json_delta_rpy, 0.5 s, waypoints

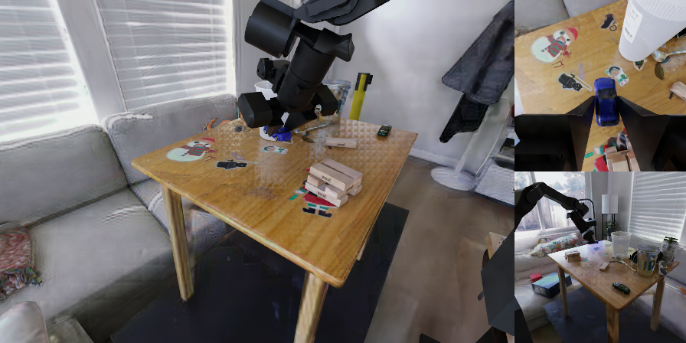R 529 108 83, 45 -24 -86, -48 -88 -1, 30. Camera 306 515 264, 48 -71 -52, -83 -56 0

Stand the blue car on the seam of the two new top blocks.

{"arm": {"position": {"x": -88.9, "y": 24.3, "z": 10.0}, "rotation": {"roll": 0.0, "pitch": -0.1, "yaw": 6.5}, "grip": 0.27}}
